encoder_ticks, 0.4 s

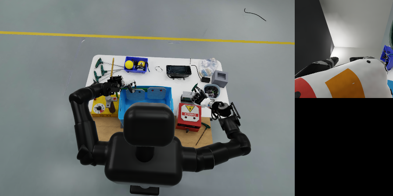R joints 36 -52 42 69 49 -12 -34, 518 -311 269, 91 34 25, 21 15 -97, 20, tips -40 129 184, -44 173 202, -47 126 145, -65 132 133, -87 137 128. L joints -98 22 34 -69 27 -5 10, 499 96 220, -17 -62 -76, 99 -10 -13, 7, tips 37 115 196, 39 159 207, 41 119 149, 61 124 139, 84 127 136. Camera -169 -10 1284, 50 2 -87, 6 -100 2
2455,1456,2530,2833,2609,1913,1657,20,-40,129,184,-44,173,202,-47,126,145,-65,132,133,-87,137,128,934,2302,2436,1264,2354,1994,2159,7,37,115,196,39,159,207,41,119,149,61,124,139,84,127,136

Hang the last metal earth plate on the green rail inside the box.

2455,1456,2530,2833,2609,1913,1657,27,-40,130,184,-44,172,202,-47,126,145,-65,132,133,-87,137,128,950,2280,2434,1313,2353,1976,2144,0,36,114,196,39,159,207,41,119,149,61,124,139,84,127,136
